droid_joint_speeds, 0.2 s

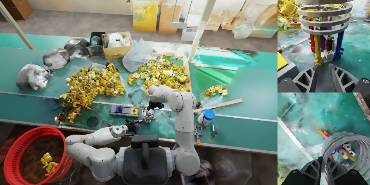R joints 34 -88 -73 -84 -49 -39 -18, 459 -107 168, 0 1 -100, -70 71 0, 6. L joints 43 -36 8 -103 -52 -5 6, 375 12 63, 47 -74 -47, -84 -54 1, 18. Camera -119 31 1310, 54 -2 -84, -5 -100 -1

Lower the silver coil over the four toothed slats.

[-0.11, -0.02, -0.02, 0.04, 0.03, 0.07, 0.04, 1.00, 0.00, 0.00, 0.00, 0.00, 0.00, 0.00, 0.00, 0.79]
